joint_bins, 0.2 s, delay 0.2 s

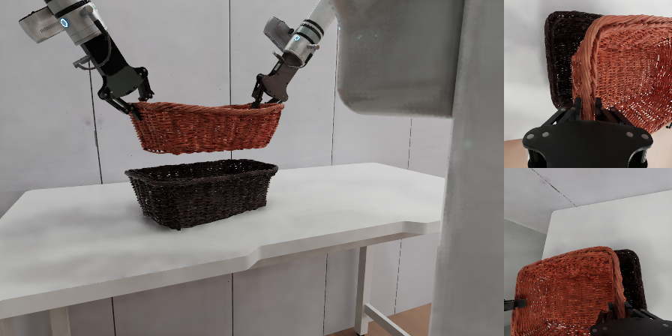R joints 91 78 3 62 -24 37 8, 416 44 225, 10 57 -81, 22 -81 -55, 17. L joints -38 -41 -28 -72 28 -57 6, 344 309 221, 18 -51 -84, 22 -82 53, 16. Camera -298 367 235, 90 -39 -19, -39 -92 0

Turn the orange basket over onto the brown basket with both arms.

129 118 121 165 119 82 130 0 137 135 122 120 126 135 142 46
